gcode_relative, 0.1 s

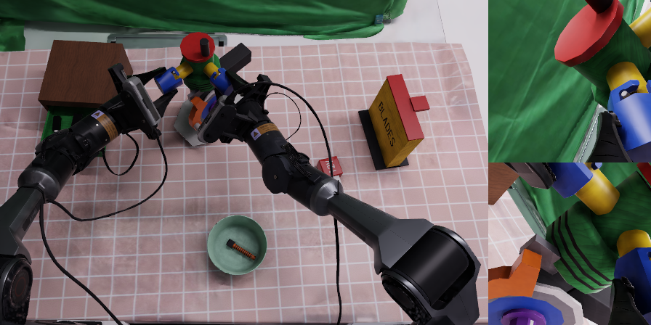R 443 26 211, 86 45 -23, 46 -51 72, 35. L 445 140 212, 74 -63 -24, -58 -41 -71, 35. Camera 10 -3 912, 37 -1 -93, 1 -100 1

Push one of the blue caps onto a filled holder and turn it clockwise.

T1 G91 G1 X0.8 Y-0.1 Z0.6 A2.9 B2.4 C0.0 S0.0
T2 G91 G1 X0.0 Y0.3 Z0.0 A0.0 B0.0 C0.0 S0.0
